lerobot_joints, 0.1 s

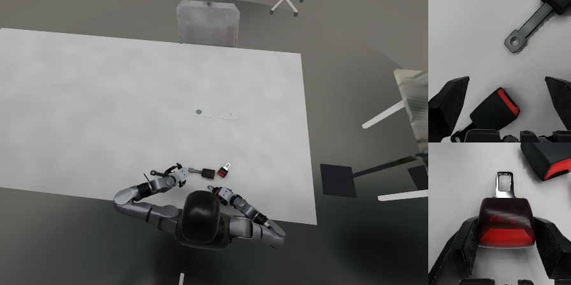R joints 2 -59 39 -38 28 22 9, 157 -49 22, 37 70 -61, 88 -47 -1, 50. L joints -52 95 -62 -47 -78 44 19, 228 160 74, 50 -19 -85, -73 -62 -29, 80. Camera 25 -26 1066, 38 3 -93, 10 -99 1
{"right_j1.pos": 2.2, "right_j2.pos": -58.8, "right_j3.pos": 39.1, "right_j4.pos": -37.7, "right_j5.pos": 27.6, "right_j6.pos": 22.4, "right_j7.pos": 9.1, "right_grip.pos": 61, "left_j1.pos": -52.2, "left_j2.pos": 95.3, "left_j3.pos": -61.6, "left_j4.pos": -46.8, "left_j5.pos": -77.9, "left_j6.pos": 44.5, "left_j7.pos": 18.6, "left_grip.pos": 98}

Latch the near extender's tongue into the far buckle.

{"right_j1.pos": 2.6, "right_j2.pos": -58.9, "right_j3.pos": 38.8, "right_j4.pos": -37.7, "right_j5.pos": 27.2, "right_j6.pos": 20.3, "right_j7.pos": 9.6, "right_grip.pos": 10, "left_j1.pos": -57.0, "left_j2.pos": 90.1, "left_j3.pos": -61.6, "left_j4.pos": -42.3, "left_j5.pos": -67.7, "left_j6.pos": 49.9, "left_j7.pos": 1.6, "left_grip.pos": 97}
